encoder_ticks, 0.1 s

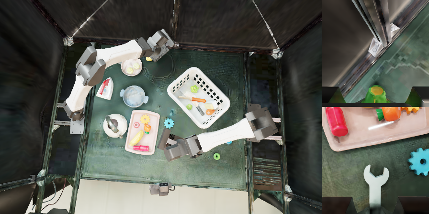R joints 26 117 84 -41 13 38, -140 -73 32, 10 33 -94, 95 -31 0, 17. L joints 35 132 103 -30 -13 4, 358 74 26, 48 -25 -84, -73 -64 -23, 33. Camera -155 15 1030, 21 1 -98, 4 -100 0
2342,3374,3000,1579,2193,2478,17,2452,3552,3220,1704,1903,2097,33

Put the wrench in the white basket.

2297,3245,3070,1455,2179,2428,1,2417,3351,3071,1722,1892,2049,18
